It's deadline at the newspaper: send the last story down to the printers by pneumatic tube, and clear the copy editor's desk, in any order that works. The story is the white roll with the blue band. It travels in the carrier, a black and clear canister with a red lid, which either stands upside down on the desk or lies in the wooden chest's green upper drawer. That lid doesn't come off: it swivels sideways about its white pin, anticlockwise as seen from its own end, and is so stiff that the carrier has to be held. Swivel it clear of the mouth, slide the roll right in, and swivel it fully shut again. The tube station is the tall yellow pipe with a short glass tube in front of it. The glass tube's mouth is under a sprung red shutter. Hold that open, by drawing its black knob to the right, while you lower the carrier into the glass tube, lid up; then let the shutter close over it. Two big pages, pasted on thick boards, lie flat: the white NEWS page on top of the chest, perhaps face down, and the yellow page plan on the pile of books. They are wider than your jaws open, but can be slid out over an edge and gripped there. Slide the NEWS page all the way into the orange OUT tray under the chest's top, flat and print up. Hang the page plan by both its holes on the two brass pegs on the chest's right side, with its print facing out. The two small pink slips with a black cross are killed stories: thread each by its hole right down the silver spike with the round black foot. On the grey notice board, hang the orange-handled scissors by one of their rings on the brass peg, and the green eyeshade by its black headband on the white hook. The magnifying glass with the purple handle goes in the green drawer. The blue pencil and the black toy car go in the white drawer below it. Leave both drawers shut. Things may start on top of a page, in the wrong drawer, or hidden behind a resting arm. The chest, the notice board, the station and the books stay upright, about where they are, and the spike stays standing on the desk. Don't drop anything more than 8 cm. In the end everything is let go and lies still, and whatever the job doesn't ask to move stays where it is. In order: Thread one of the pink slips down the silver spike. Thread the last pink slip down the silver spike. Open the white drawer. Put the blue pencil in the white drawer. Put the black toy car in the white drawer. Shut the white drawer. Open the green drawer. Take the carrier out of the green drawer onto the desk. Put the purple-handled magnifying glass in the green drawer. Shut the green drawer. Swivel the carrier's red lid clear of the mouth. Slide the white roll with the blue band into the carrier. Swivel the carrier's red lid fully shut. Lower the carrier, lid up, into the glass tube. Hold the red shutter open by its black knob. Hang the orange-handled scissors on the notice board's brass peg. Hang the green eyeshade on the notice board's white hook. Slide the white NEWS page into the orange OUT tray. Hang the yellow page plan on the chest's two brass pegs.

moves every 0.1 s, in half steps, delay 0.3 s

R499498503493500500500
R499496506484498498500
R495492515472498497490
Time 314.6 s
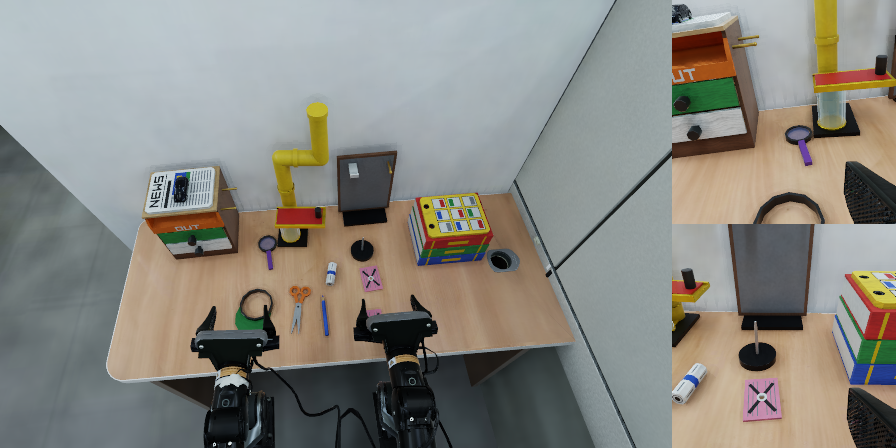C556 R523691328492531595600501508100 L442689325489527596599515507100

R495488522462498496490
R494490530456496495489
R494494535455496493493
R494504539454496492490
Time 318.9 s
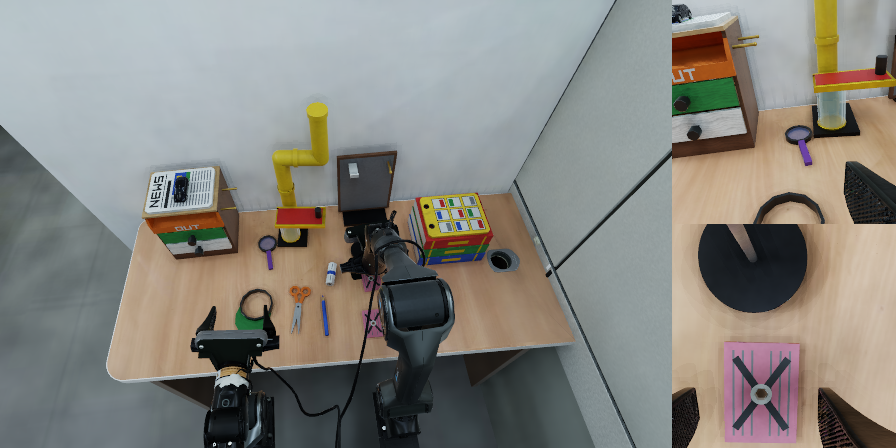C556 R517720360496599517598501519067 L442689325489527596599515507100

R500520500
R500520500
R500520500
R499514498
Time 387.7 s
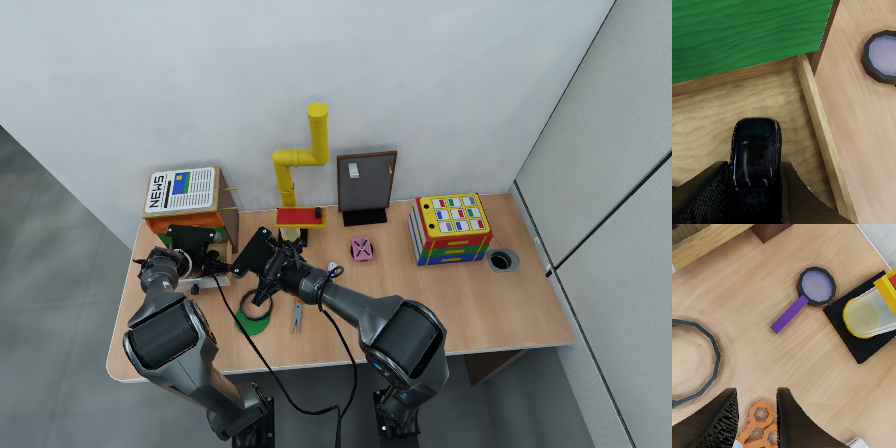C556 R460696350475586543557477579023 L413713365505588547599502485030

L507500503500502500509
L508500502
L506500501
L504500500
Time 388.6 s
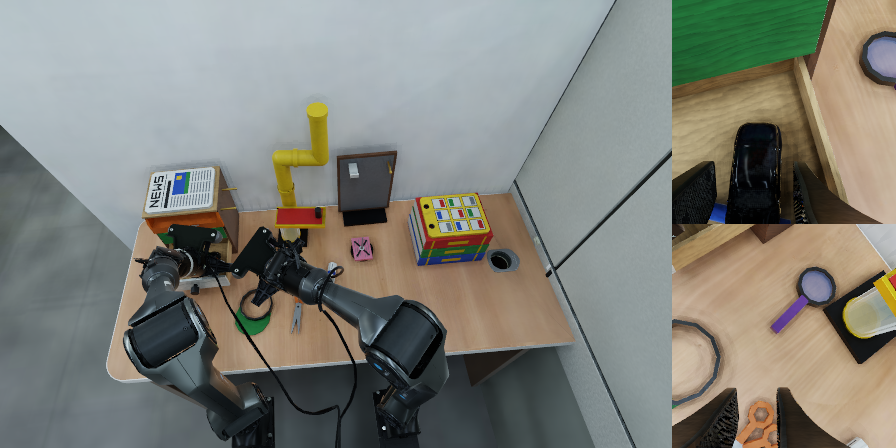C556 R460696350475586543557477579023 L413713365505588547599502485044

L500428486
L497440488
L495452489
L493470493
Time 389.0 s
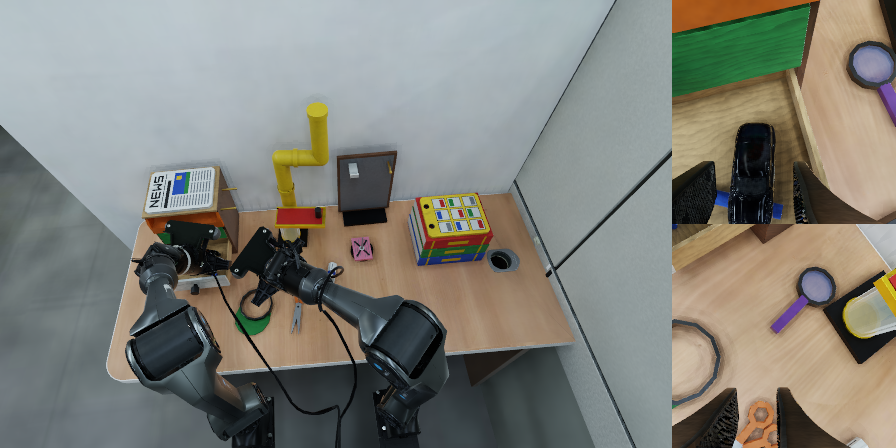C556 R460696350475586543557477579023 L415704363507588546599501483044

L492480495
L491486497
L492486498
L492486498
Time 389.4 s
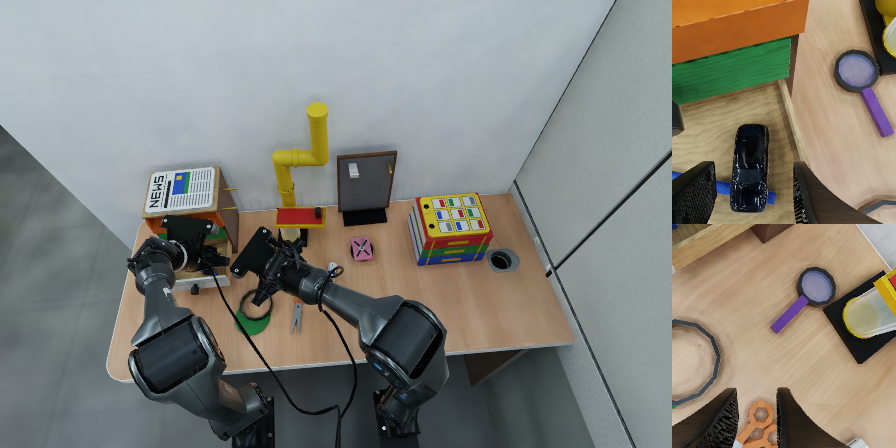C556 R460696350475586543557477579023 L416701362507588546599501483044

L492486498
L492488498
L494494499
hold
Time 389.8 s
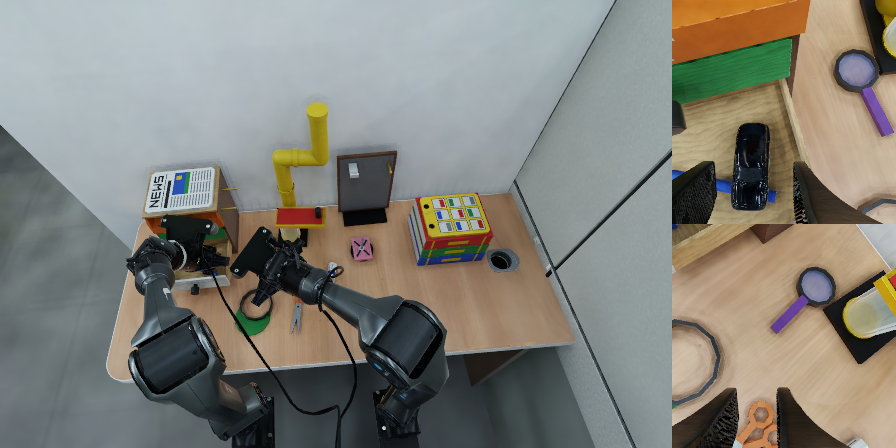C556 R460696350475586543557477579023 L415700362506588546599502484044

hold
hold
L497502488500496500494
L494504473500492500494
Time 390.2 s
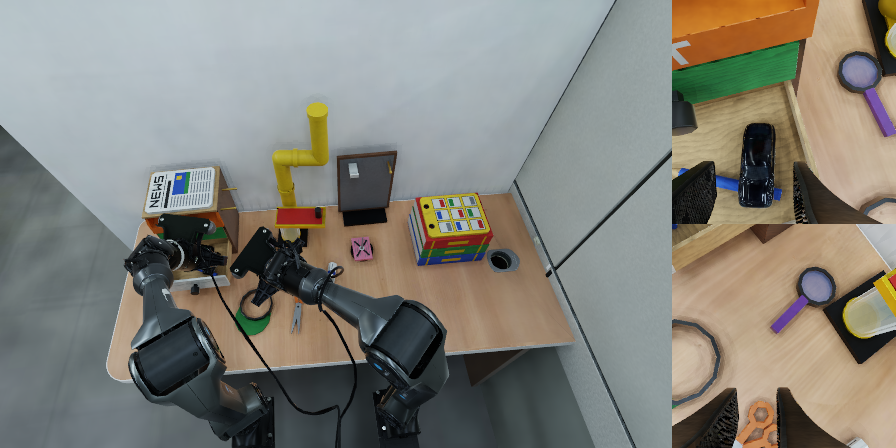C556 R460696350475586543557477579023 L414699362506588547599502484043

L491512449500486500488
L488522429499480498488
L483526423499476498488
L482524421500476500488
L483522423502476499488
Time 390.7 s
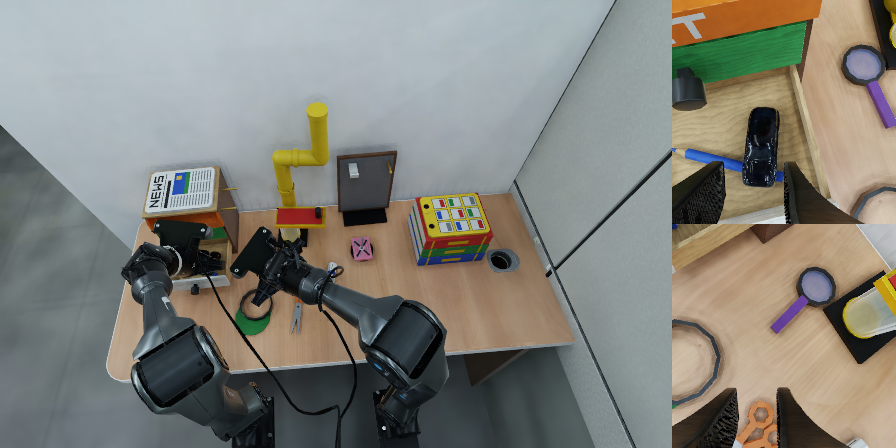C556 R460696350475586543557477579023 L412700353502588547600502492027

L484522424502476499489
L486536445500482500491
L489548464500486500493
L492558495501492502495
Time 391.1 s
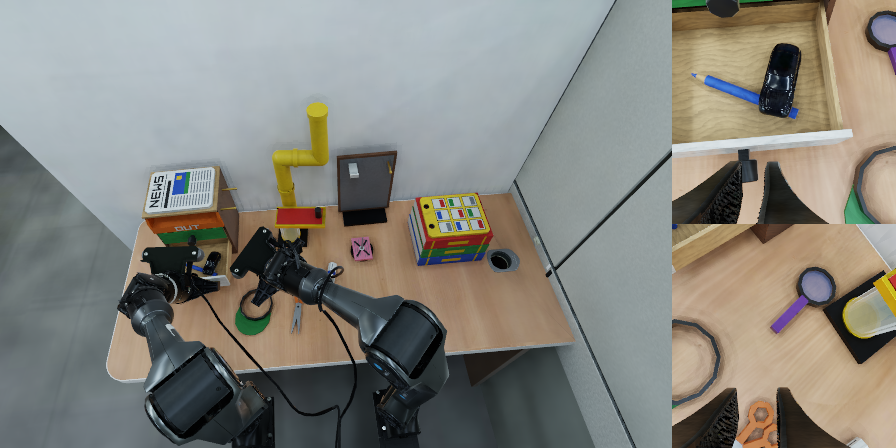C556 R460696350475586543557477579023 L409703340496588546600501506009

L495564515
L494550542
L495534563
L495516577
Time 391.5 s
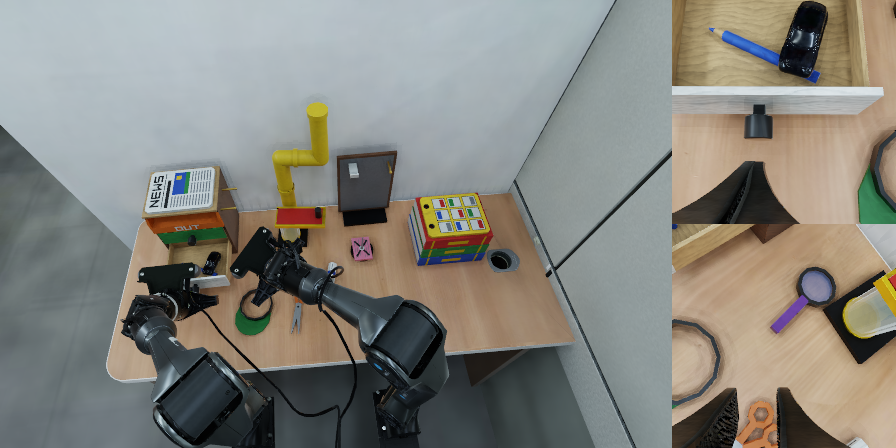C556 R460696350475586543557477579023 L408710339493588547599502511000

L490504588
L489502586
L491502578503500501500
L493502562
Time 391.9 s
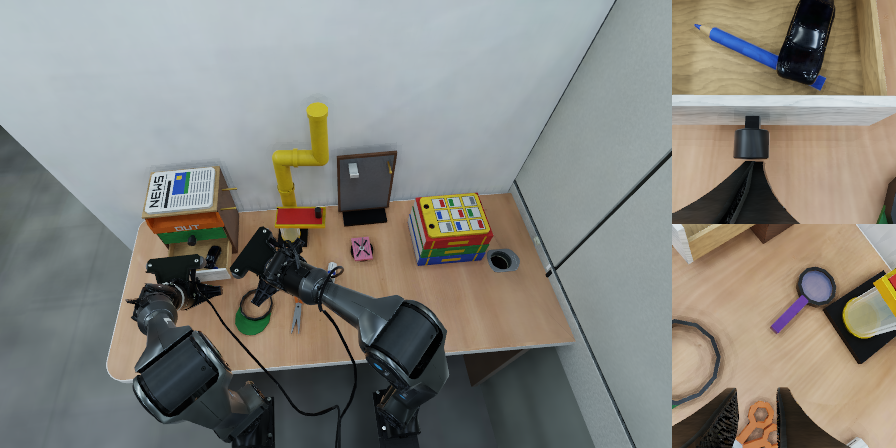C556 R460696350475586543557477579023 L407713350494588546599501511000

L493502552
L493502545
L494502539
L495502532
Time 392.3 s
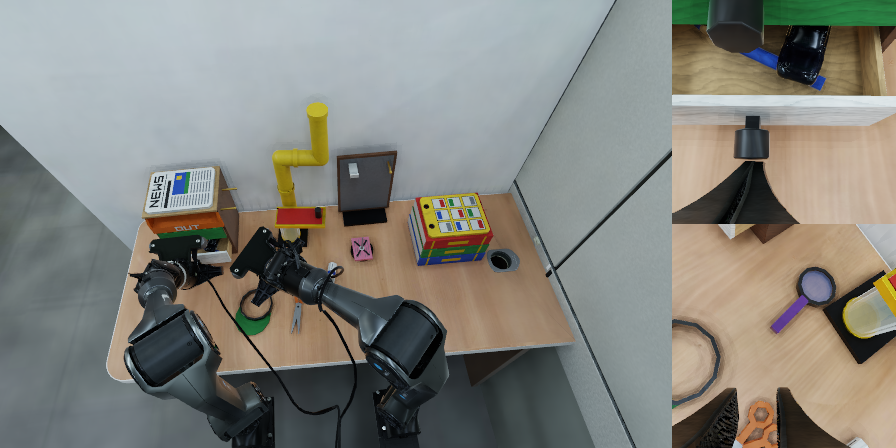C556 R460696350475586543557477579023 L406713360495588547599501510000

L496504527
L496504524
L499504524
L498504523
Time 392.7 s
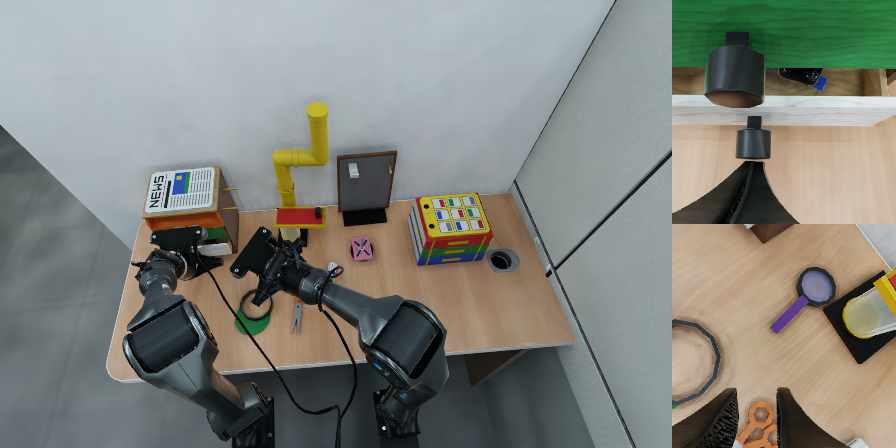C556 R460696350475586543557477579023 L405713364494588547599501511000

L499504520
L499504517
L500504514
L502504511
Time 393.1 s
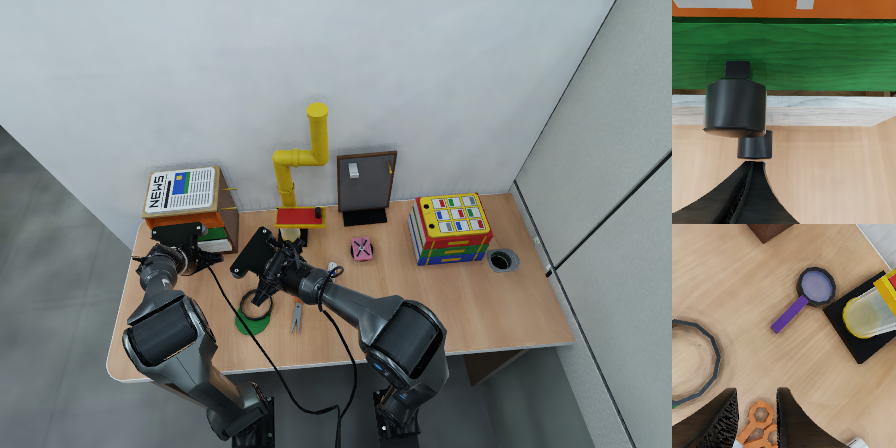C556 R460696350475586543557477579023 L405713366494588547599501511000

L501504509
L503504508
L503504508
L503504508
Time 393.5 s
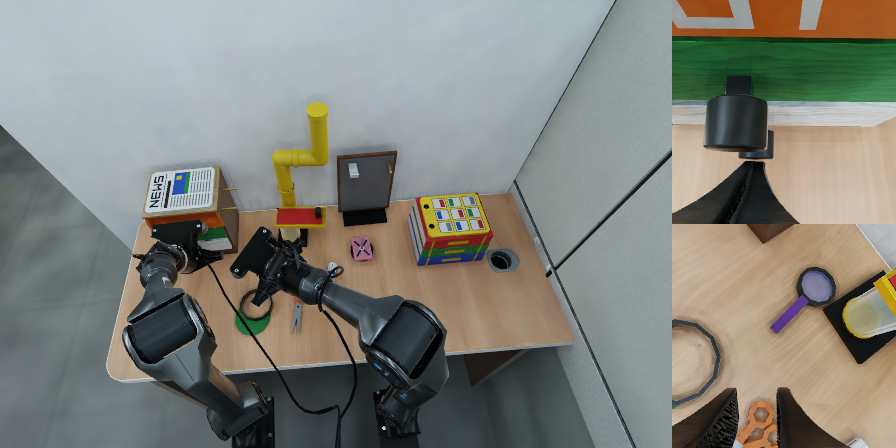C556 R460696350475586543557477579023 L405713367494588547599501511000

L502504506
L500502504
L499502506
L499500506
L498500504
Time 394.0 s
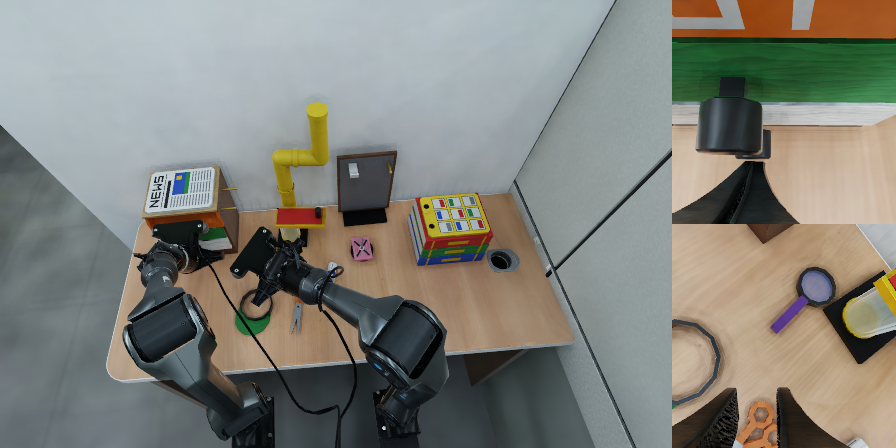C556 R460696350475586543557477579023 L405713367494588546599501511000

L498498504
L498498504
L498498504
L498498504
L499498503
L499498503
L500496493
L501494483
L504488462501498502506
L505484442500498500506
L507472441503500498515
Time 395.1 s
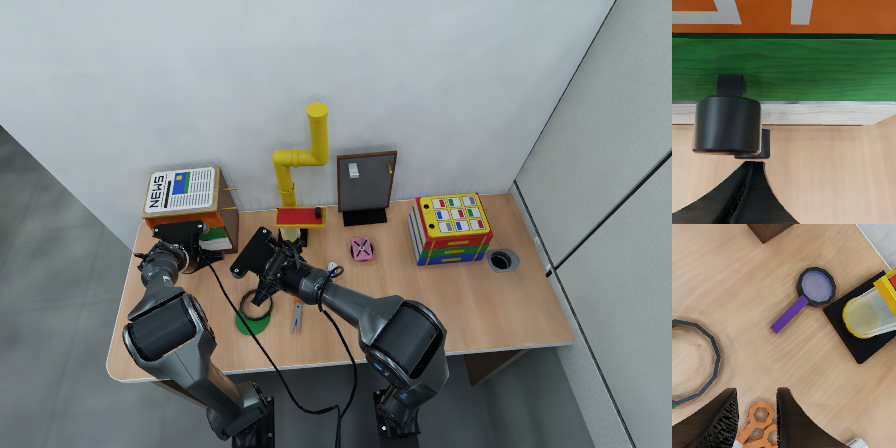C556 R460696350475586543557477579023 L405713367493588547599502511000

L505464449508500497514
L508450468514502496527
L510442482518502495522
L511438491521502496519
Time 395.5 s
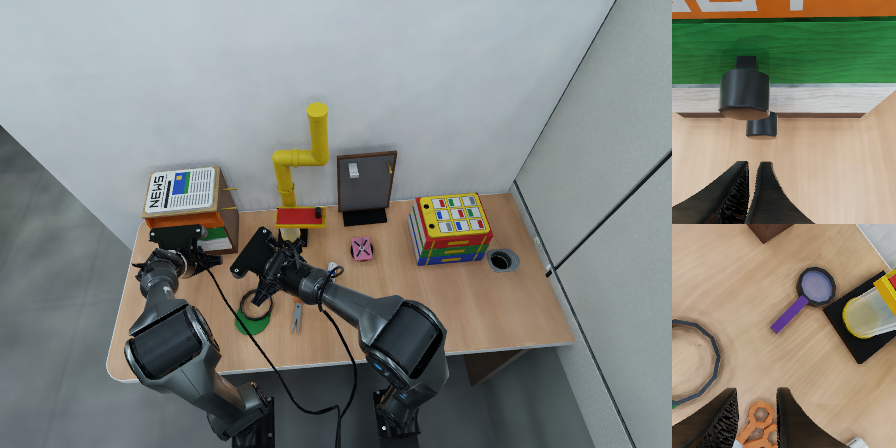C556 R460696350475586543557477579023 L404706363490584553599505511020

L512436492523502495510
L512450492518504495505
L512462490513504494500
L513482487506504494500
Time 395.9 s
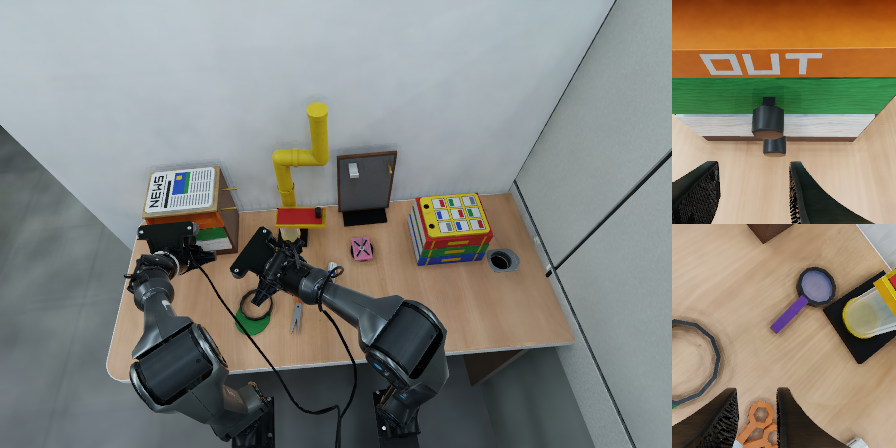C556 R460696350475586543557477579023 L403695364488575565599505512044

L513494487500502493500
L513502487498504494500
L512504485497502492500
L512504485498502494500
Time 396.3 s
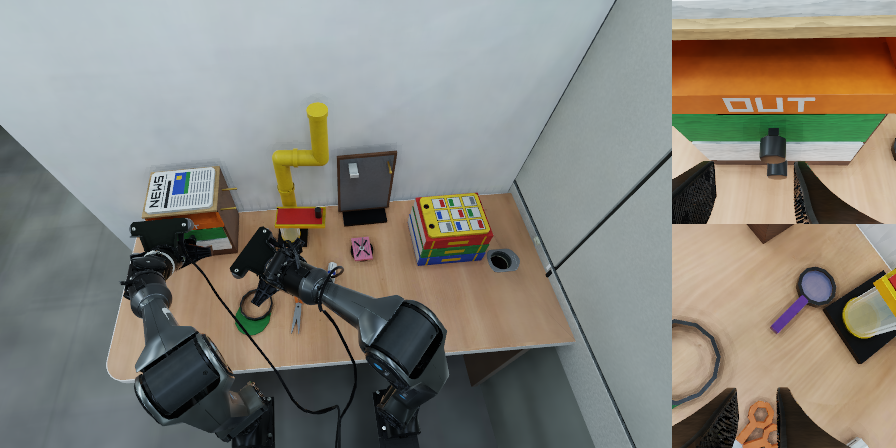C556 R460696350475586543557477579023 L403691365488572568599505512045

L512504485498502494500
L511504488497504495500
L506506491
L504506495
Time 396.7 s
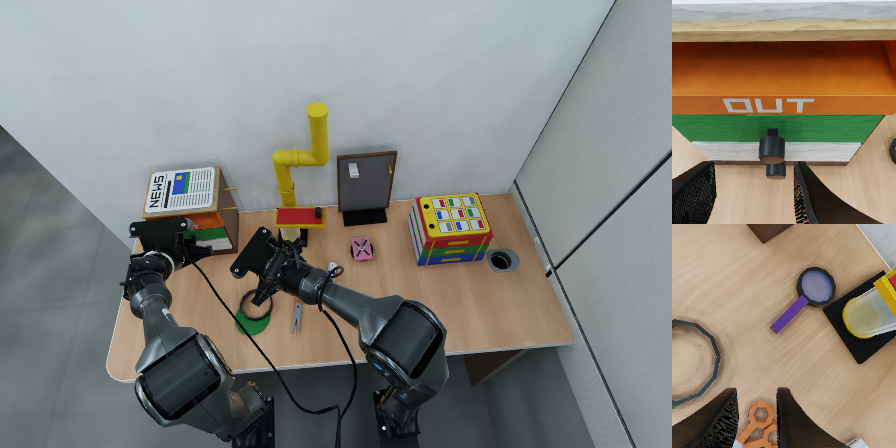C556 R460696350475586543557477579023 L404690364489572569599503512045

L501504497
hold
hold
hold
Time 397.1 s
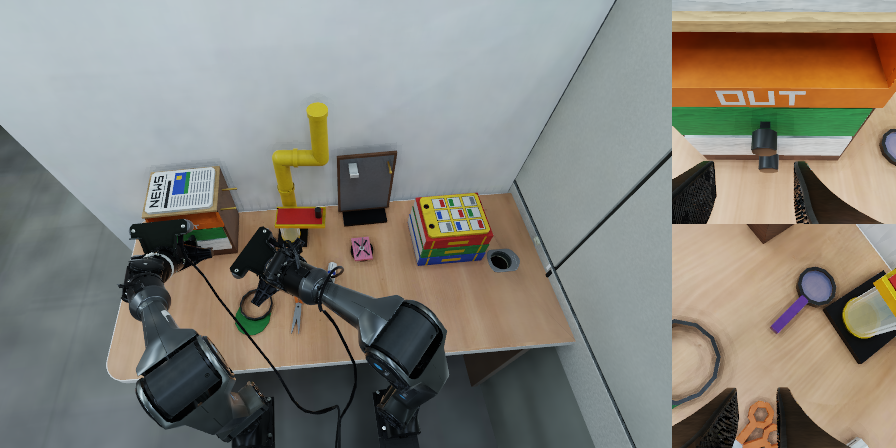C556 R460696350475586543557477579023 L405691363491573568599502511045

hold
L500508507
L498518516
L495534529
L494546542
L495544544498498501500
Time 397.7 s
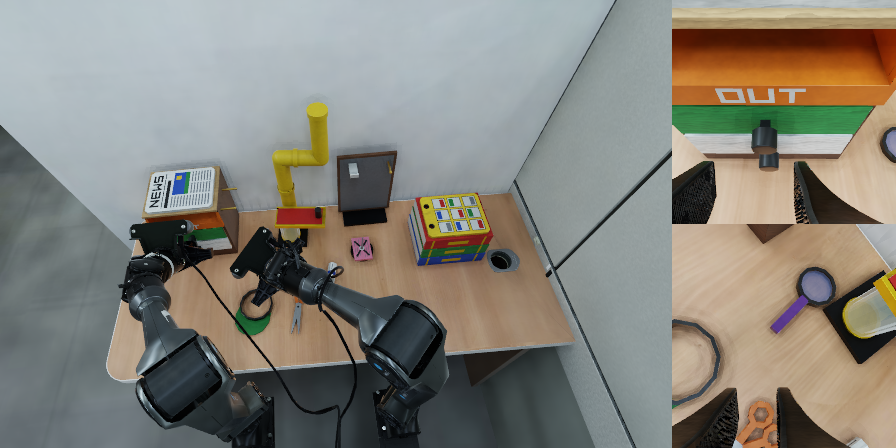C556 R460696350475586543557477579023 L404692364491573568599502510045

L496538541
L495524532
L492512529
L493500522504498502494
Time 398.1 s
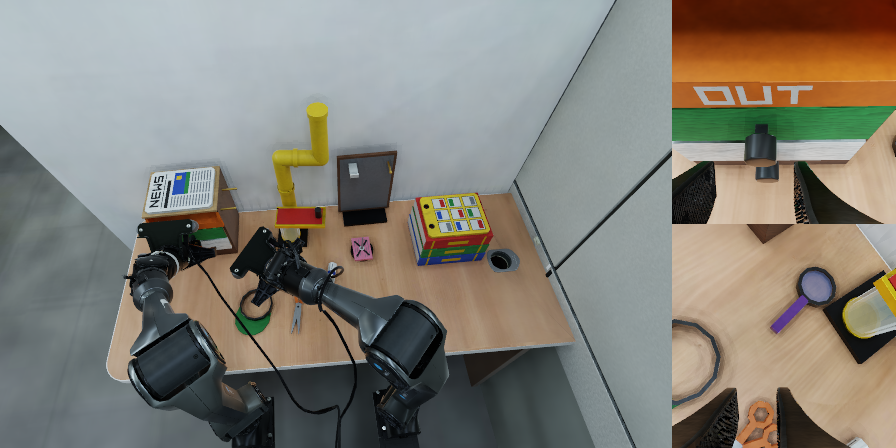C556 R460696350475586543557477579023 L404700368492575566599502510045

L495496518504498502494
L495494515504498502488
L497494514503500501488
L496494512503500501488
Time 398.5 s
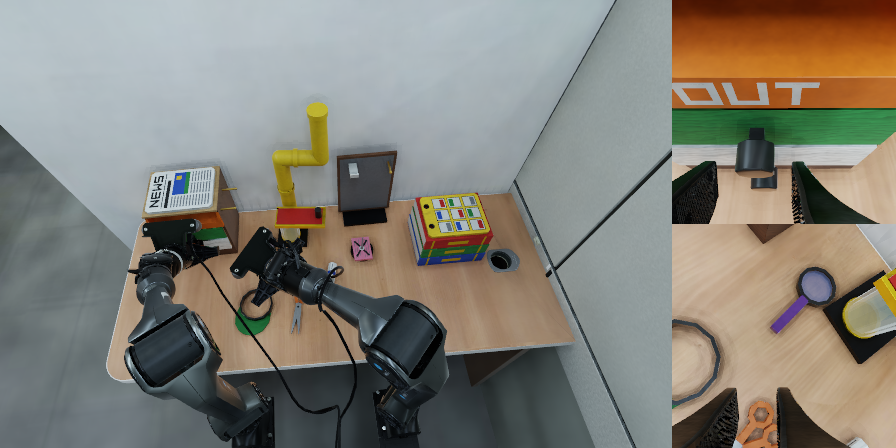C556 R460696350475586543557477579023 L404702370491575566599502510040

L496494512503500501488
L499494510503500501488
L499496506503498501488
L496496505503498501489
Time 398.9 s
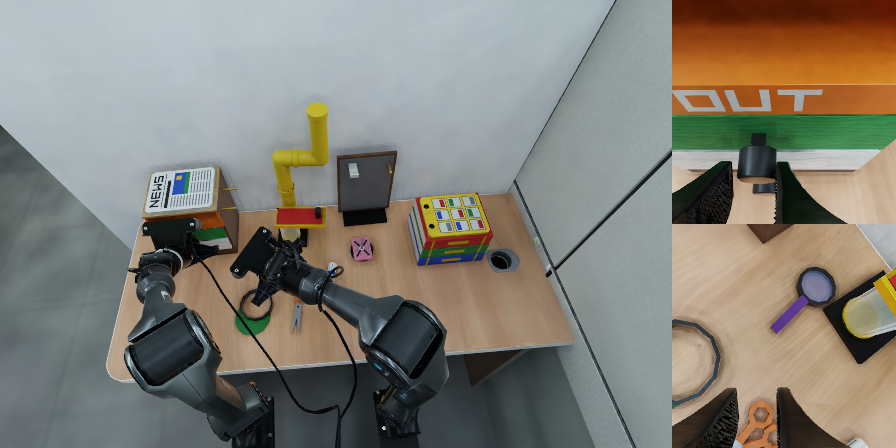C556 R460696350475586543557477579023 L404702371491574566599503510020

L496496505503498501494
L496496505501498502494
L498496489500498500494
L499498477500498500504
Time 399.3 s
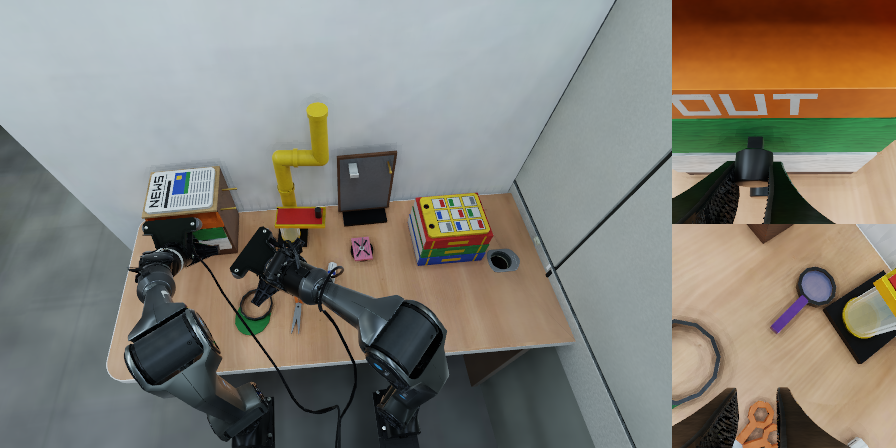C556 R460696350475586543557477579023 L404702371491574567599502510019

L503498450
L508500424
L511500410
L511498414
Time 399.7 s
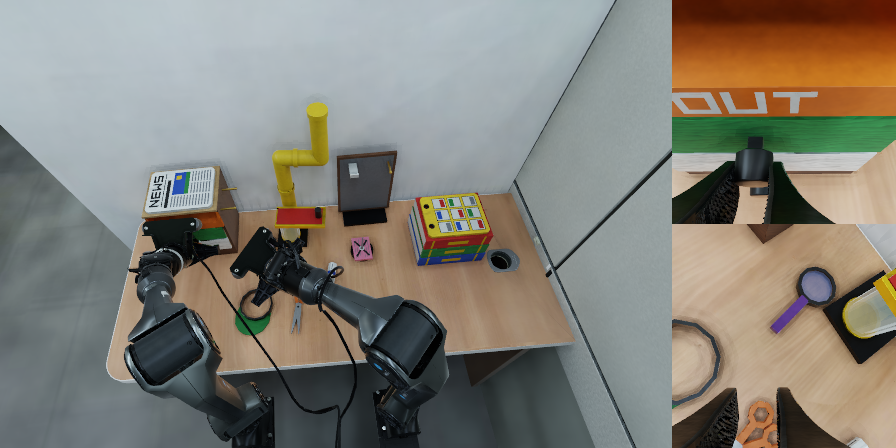C556 R460696350475586543557477579023 L404702368491574567599503510019

L507498438
L507498448
L507498452
L506498453
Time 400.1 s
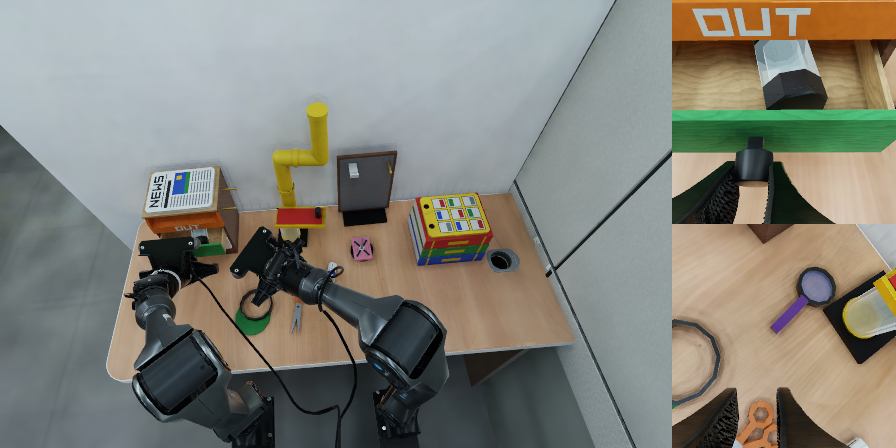C556 R460696350475586543557477579023 L406702356491574567599503511019

L504496459
L503496465
L504496469
L503496472
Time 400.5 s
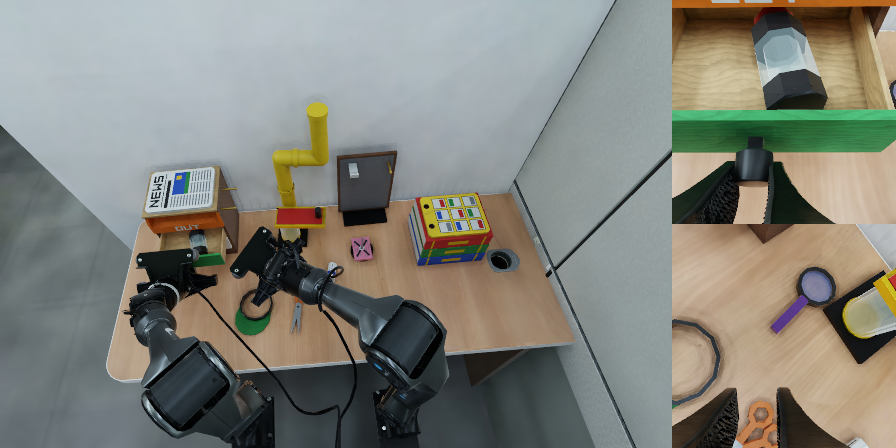C556 R460696350475586543557477579023 L406702350491574567599503510019

L501496473
L501496473
L501496476
L502496482
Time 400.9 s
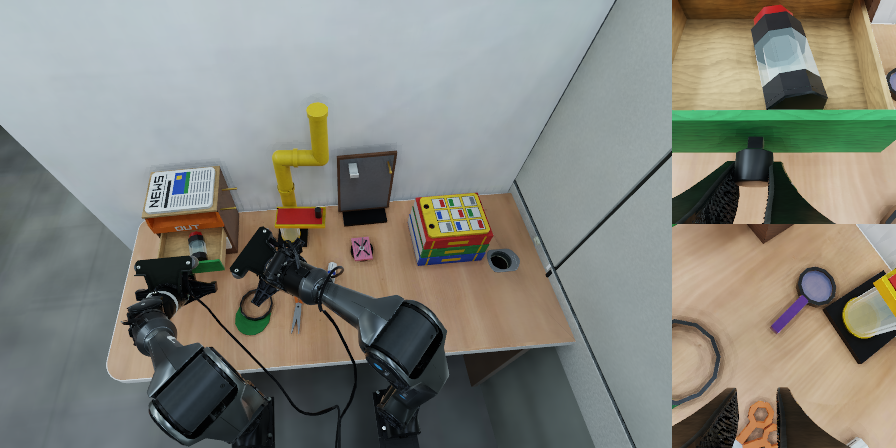C556 R460696350475586543557477579023 L406702347491574567599503510019

L501496487
L501496490501500502523
L501496490501500502523
L502498492500500500514
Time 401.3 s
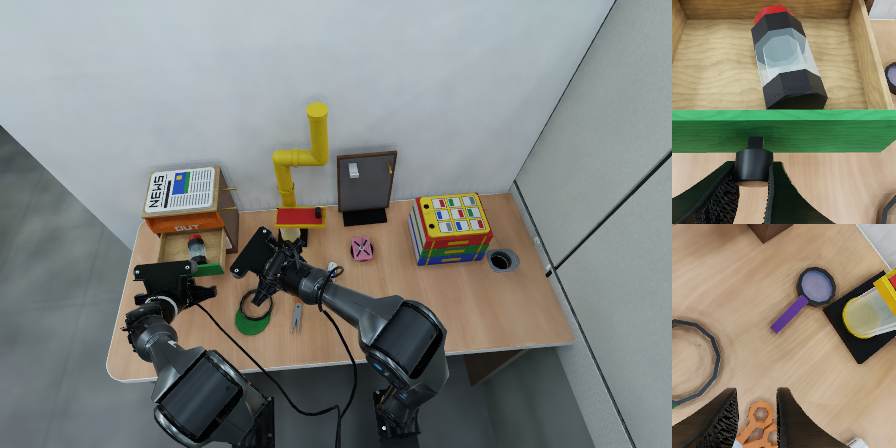C556 R460696350475586543557477579023 L407702345491574567599503510019

L505500492
L506502494
L508504495
L507506496
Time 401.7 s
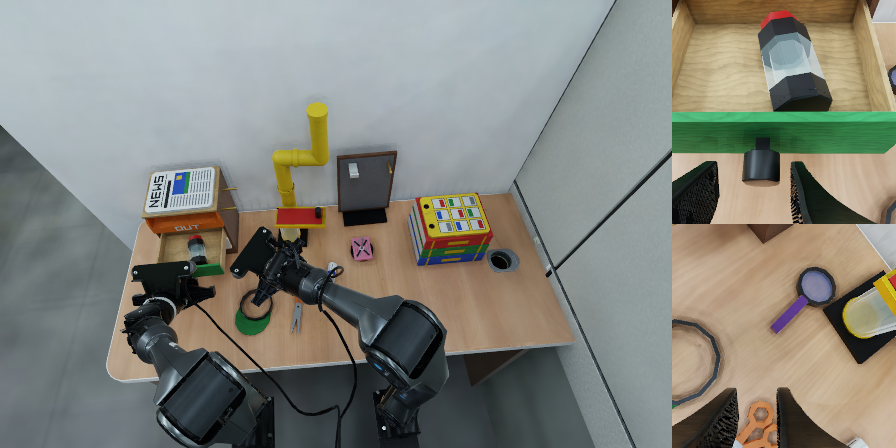C556 R460696350475586543557477579023 L406700345489573568599504511042

L507506496
L505504497
L503502498
hold
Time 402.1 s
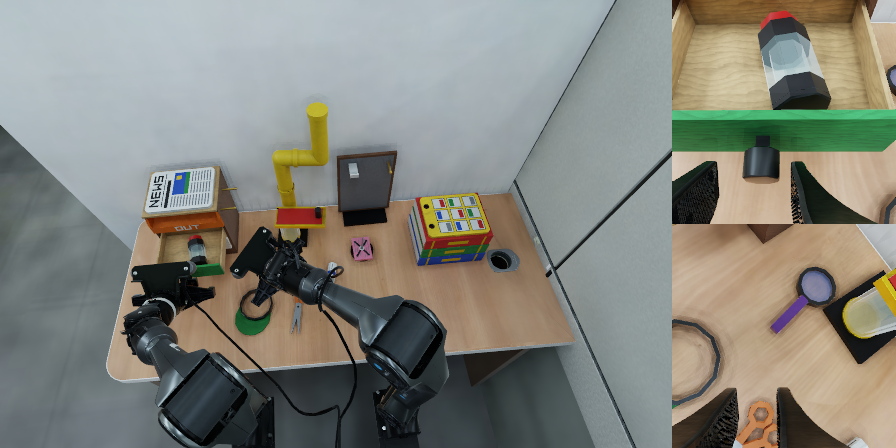C556 R460696350475586543557477579023 L406701344490573567599503511042

hold
hold
L501490497
L502478492
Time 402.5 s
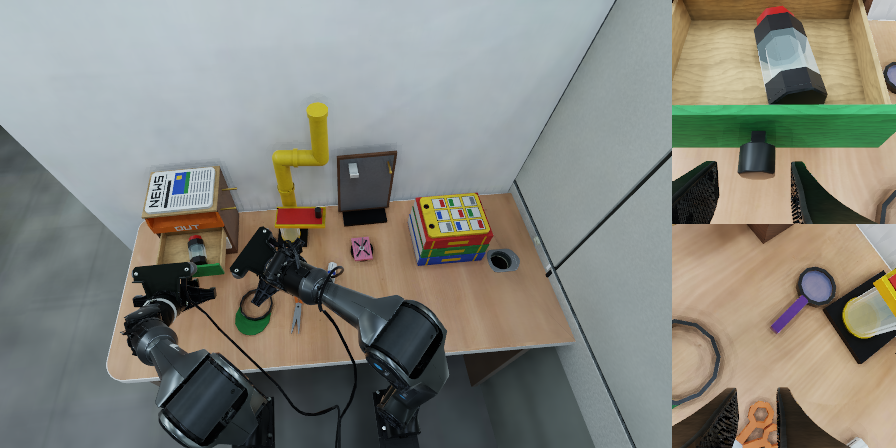C556 R460696350475586543557477579023 L407701344491573567599503511042

L502456484
L498438482
L498428497498496501500
L501426509494492499500
L501430528489488498507
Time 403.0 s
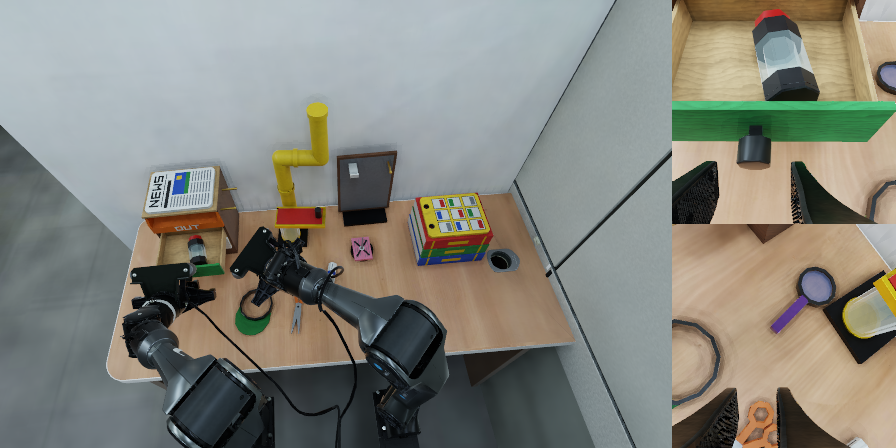C556 R460696350475586543557477579023 L407696342491574567599502511042

L506436542486486497507
L506450553483482496506
L504466557482482495500
L501482545485484495500
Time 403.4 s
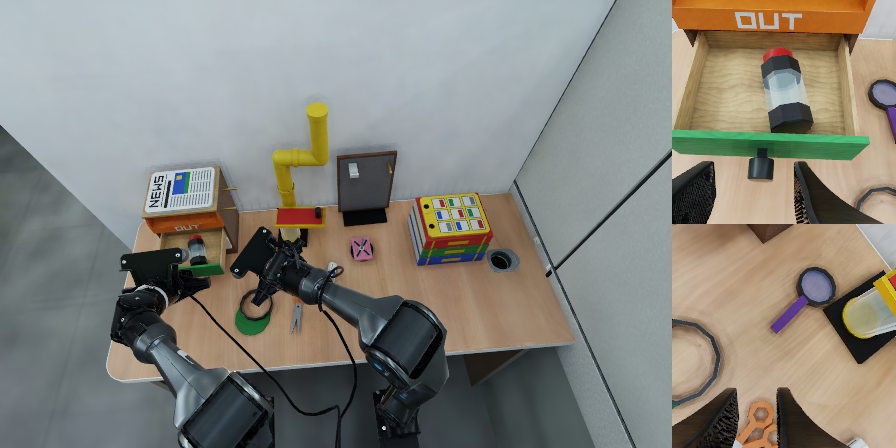C556 R460696350475586543557477579023 L409685344490578562599501515048

L500498540488488496500
L501506538489490498500
L501506538492492498500
L500504533493492500500
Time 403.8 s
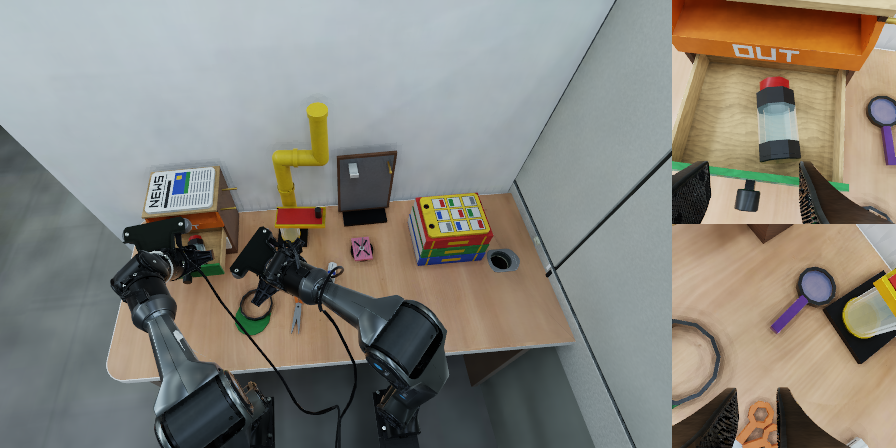C556 R460696350475586543557477579023 L410682351487584553597501523050

L501502531496494500500
L500502526
L500504526498496501500
L500504526
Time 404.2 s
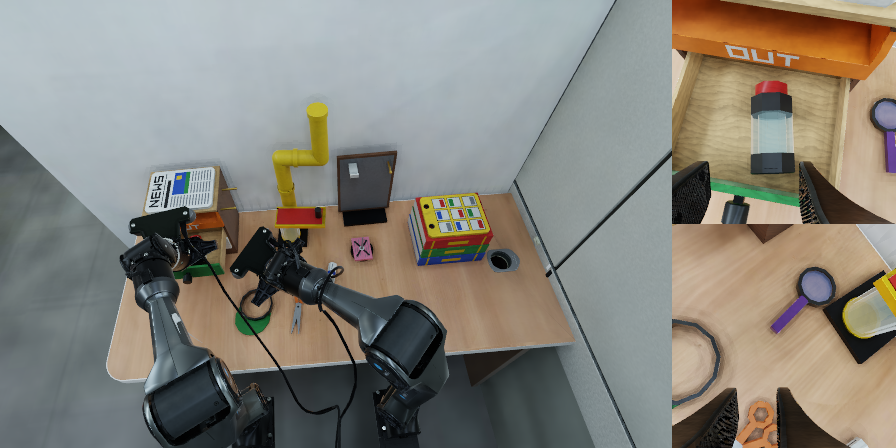C556 R460696350475586543557477579023 L410684355486588546596501529050

L499502527498498501500
L498498523
L498494518
L498494516
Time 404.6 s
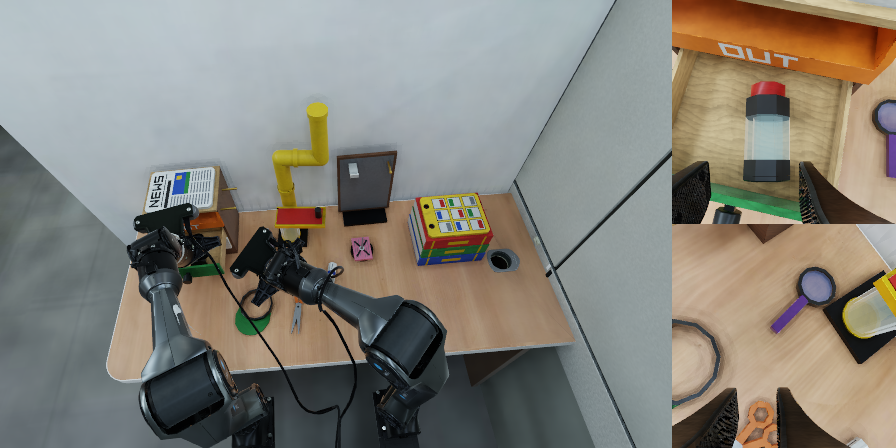C556 R460696350475586543557477579023 L411686357485589543595501531050

L499492513
L499492513
L499492513
L499494513
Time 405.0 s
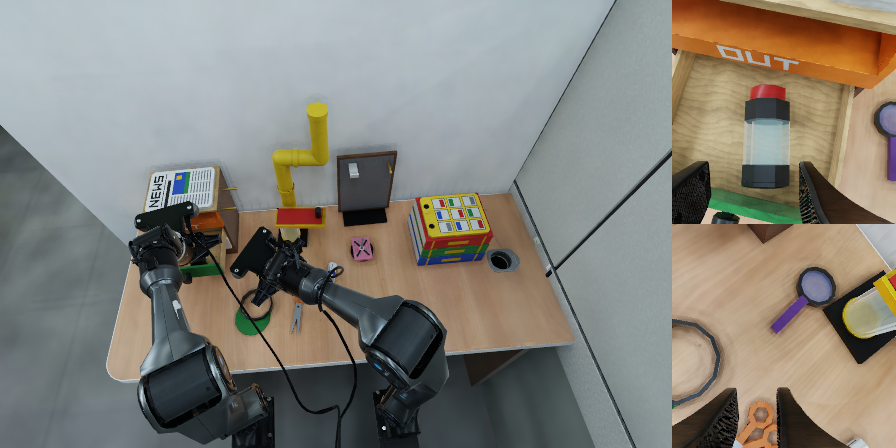C556 R460696350475586543557477579023 L410686357485589543595501531050

L498496508
L499498506
hold
hold
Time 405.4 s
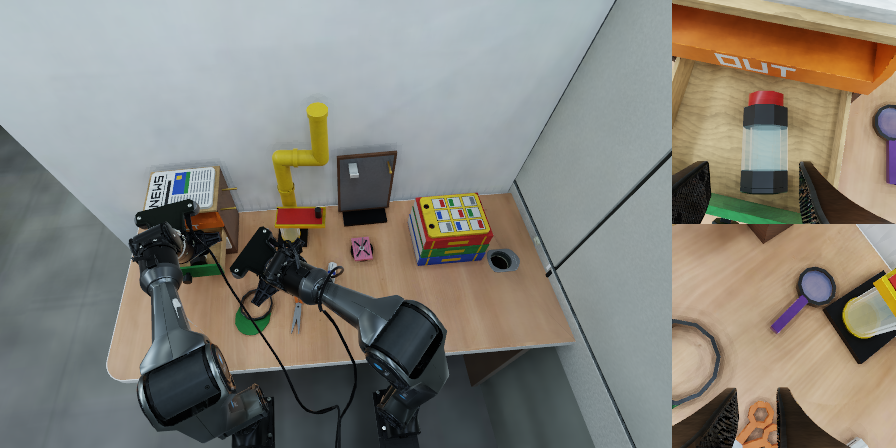C556 R460696350475586543557477579023 L410686358485589543595501530050

hold
hold
hold
hold
